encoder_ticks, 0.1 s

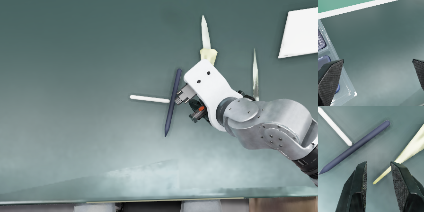R joints -40 -55 34 -23 84 66 -24, 258 -96 47, 38 33 -86, 65 -76 0, 26. L joints 22 40 73 -47 -19 71 -80, 164 280 180, 75 -30 -59, -36 -93 2, 82. Camera 150 -5 707, 14 -3 -99, -1 -100 3
1596,1423,2439,1786,3006,2800,1771,26,2300,2499,2878,1509,1834,2860,1139,82

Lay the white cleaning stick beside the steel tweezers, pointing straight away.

1470,1505,2510,1869,3013,2902,1787,25,2300,2499,2878,1509,1834,2860,1139,82
